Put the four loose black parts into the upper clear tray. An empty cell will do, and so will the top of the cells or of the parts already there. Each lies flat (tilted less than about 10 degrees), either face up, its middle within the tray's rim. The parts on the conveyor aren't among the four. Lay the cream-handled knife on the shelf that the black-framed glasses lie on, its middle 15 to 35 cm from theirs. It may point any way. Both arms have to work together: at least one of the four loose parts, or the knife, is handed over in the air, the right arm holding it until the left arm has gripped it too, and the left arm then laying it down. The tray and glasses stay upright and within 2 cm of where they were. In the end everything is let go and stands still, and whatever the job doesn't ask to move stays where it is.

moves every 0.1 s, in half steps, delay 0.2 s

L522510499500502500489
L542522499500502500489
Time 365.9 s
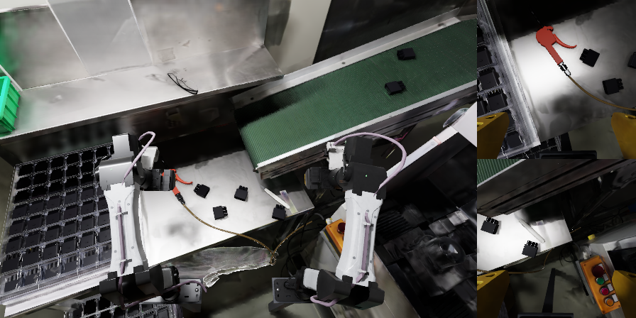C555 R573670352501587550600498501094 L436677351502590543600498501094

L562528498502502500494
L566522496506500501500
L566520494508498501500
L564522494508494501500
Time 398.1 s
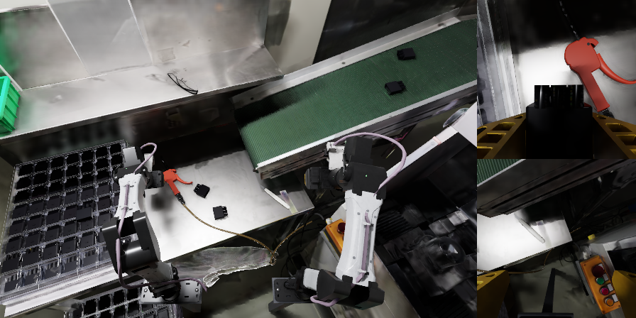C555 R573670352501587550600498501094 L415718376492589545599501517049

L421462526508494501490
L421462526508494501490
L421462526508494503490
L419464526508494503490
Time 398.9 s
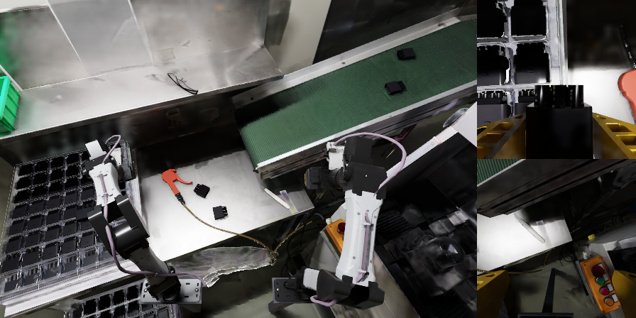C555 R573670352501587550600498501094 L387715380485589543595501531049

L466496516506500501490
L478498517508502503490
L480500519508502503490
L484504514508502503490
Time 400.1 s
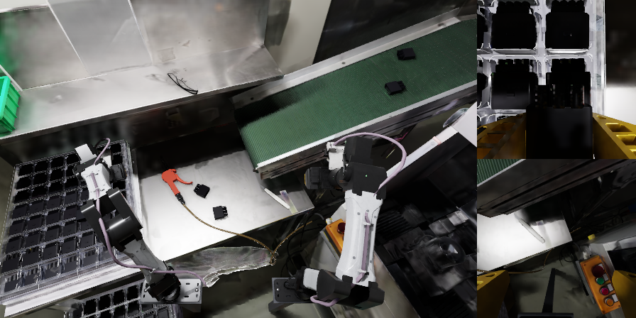C555 R573670352501587550600498501094 L378723382483588545594501534049

L501498504
L501498504
L501498504
L501498504
L501498504
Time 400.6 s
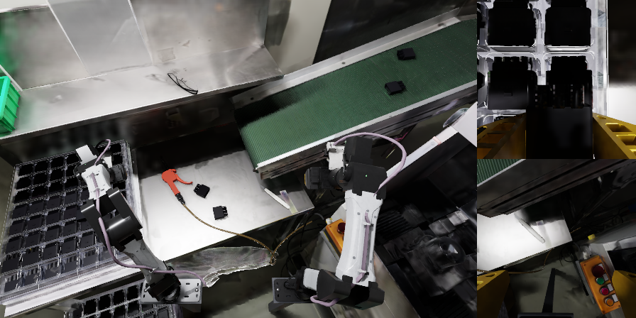C555 R573670352501587550600498501094 L378723382483588545594501534049

L502498504
hold
hold
hold
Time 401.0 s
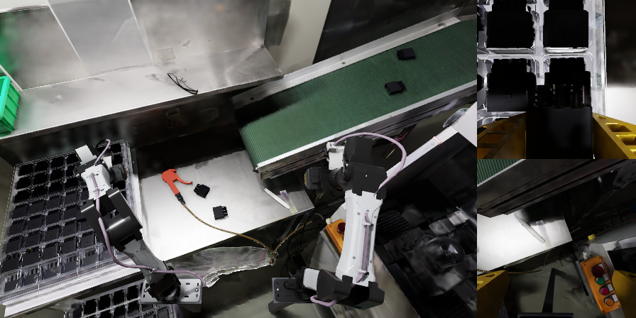C555 R573670352501587550600498501094 L378723383484587546594500533049

L500500500500500500530
L500500500500500500530
L500500500500500500524
hold
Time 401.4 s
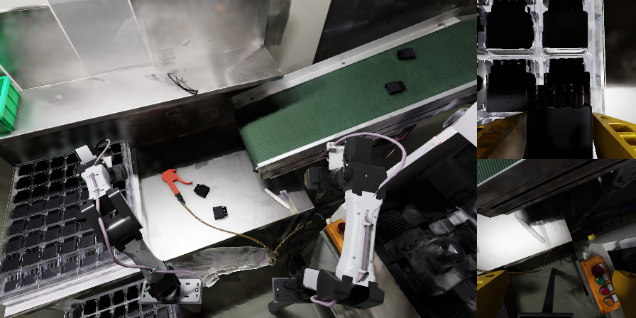C555 R573670352501587550600498501094 L378723383484587546594500533077

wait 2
L500472498
L501446496
L507416493
L506388499507500505500
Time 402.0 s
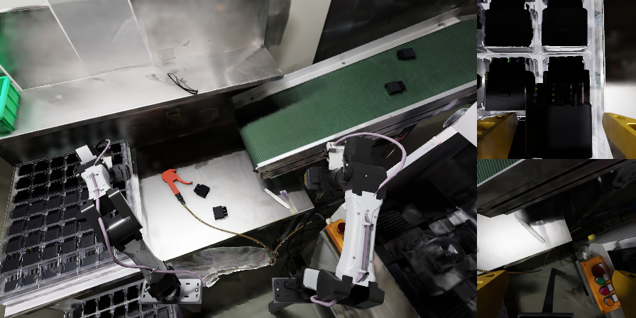C555 R573670352501587550600498501094 L379723381486589543594499533077

L531402494509500507507
L553416491511500509507
L574440482509500509500
L588466479505500505500
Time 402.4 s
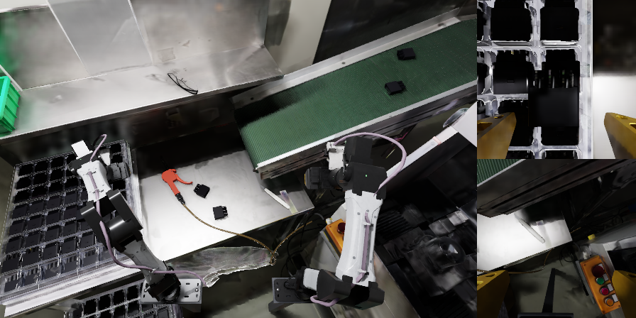C555 R573670352501587550600498501094 L382715379487589543595498532084

L586484477
L581488474501496506500
L579486474503494506500
L577484474503494506500
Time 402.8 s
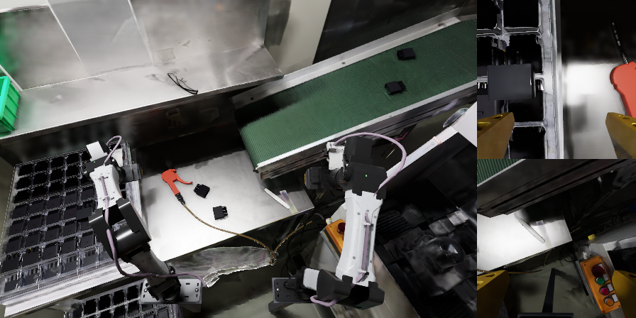C555 R573670352501587550600498501094 L397715376489590543596498529084

L575486474505492505500
L575488474503492506500
L577490472503492506500
L575490472505492505500
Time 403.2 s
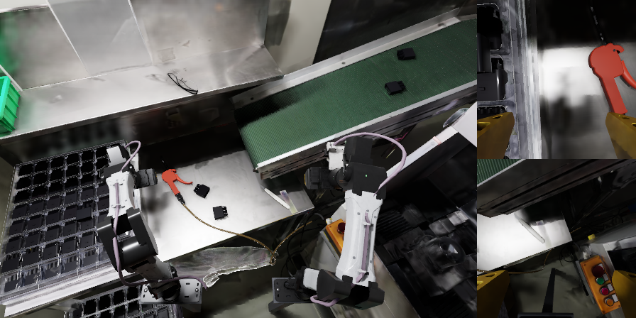C555 R573670352501587550600498501094 L411717372490590542596498527084

L573492473505492505500
L571492473505490505500
L571492475505490505500
L569494475505490505500
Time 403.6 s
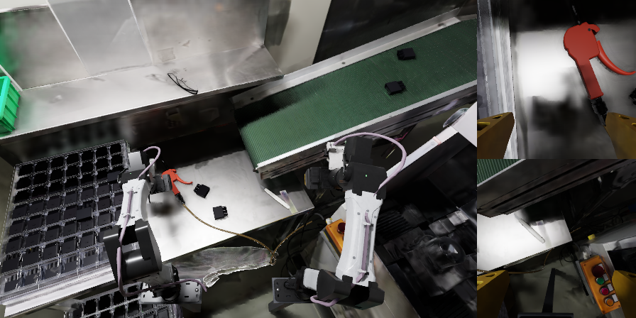C555 R573670352501587550600498501094 L426720368491591541597499525084

L569494475505490505500
L567494475505490505500
L567496475507488505500
L567496475507488505500
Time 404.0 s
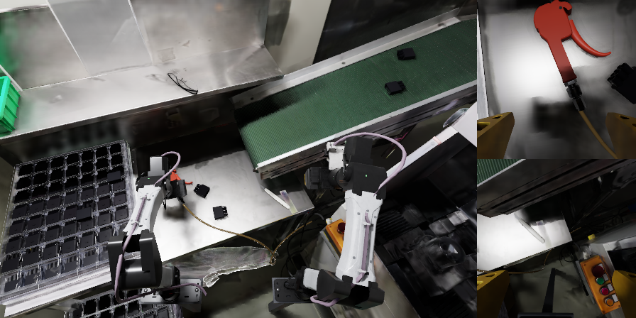C555 R573670352501587550600498501094 L440722364491591539597500523084

L567496475507488505500
L566496478507488505500
L563496476506486503500
L563496476506486503500
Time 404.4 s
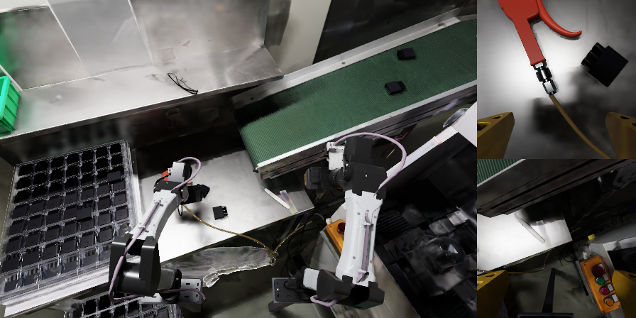C555 R573670352501587550600498501094 L454725360491592539598501521084

L563500476506486503500
L563504474504486503500
L563510472503486506500
L559514472501486506500
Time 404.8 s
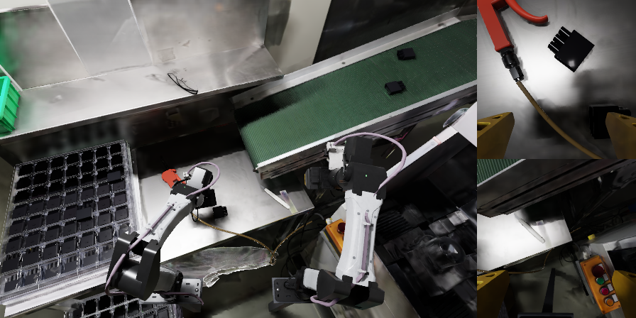C555 R573670352501587550600498501094 L468726357492591541598500520084

L534506484503486506500
L529500490505486505500
L528494494507488505500
L534494496506492503500
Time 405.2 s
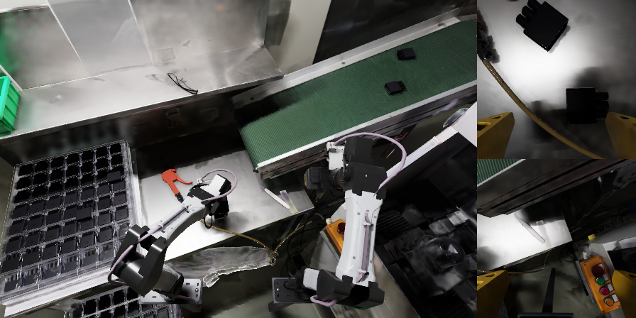C555 R573670352501587550600498501094 L477729353490592538598501522084

L531486502508492503500
L527482507510492503500
L523480507510492503500
L519480508510492503500
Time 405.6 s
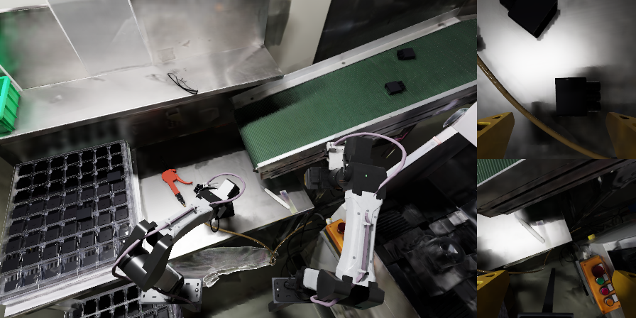C555 R573670352501587550600498501094 L482732350489593536598503522084

L517478510510492501500
L517478510510494503500
L517480510508494503500
L515480508508496503500
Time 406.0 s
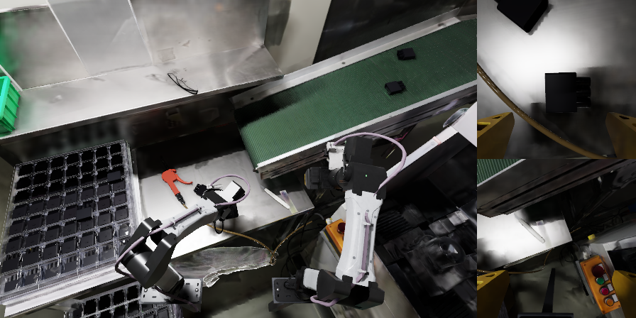C555 R573670352501587550600498501094 L485732349489592537597502523084

L509478511508494503500
L505476511510494503500
L504476514510496503500
L502476512510496503500
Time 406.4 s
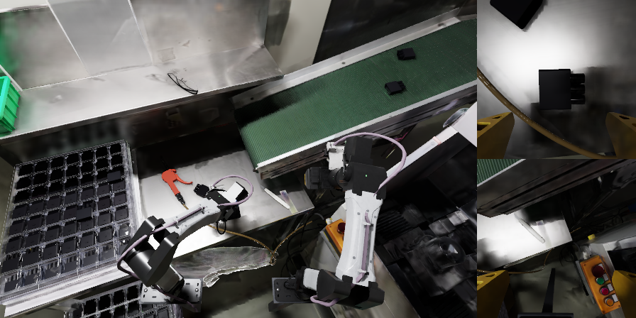C555 R573670352501587550600498501094 L487733349489593536597503523084

L502478512510496503500
L502478512510496503500
L502480512508496501500
L501484508506498501500
